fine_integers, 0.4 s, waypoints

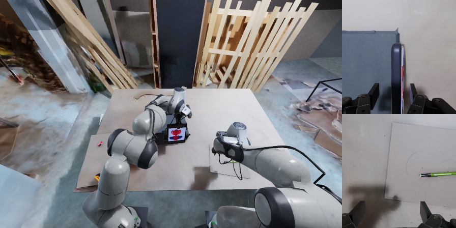R 402 -324 180, 0 0 -100, 2 -100 0, 88. L 619 -5 228, -8 -2 -100, -98 -17 8, 53. Camera -58 35 1109, 67 2 -74, 5 -100 2
40248,-32378,18009,31405,261,-34,8770,61931,-467,22753,23540,-19748,-657,5332

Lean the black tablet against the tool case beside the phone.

40226,-32476,17980,31373,424,-36,8774,59842,1440,29753,23594,-19760,-766,5294
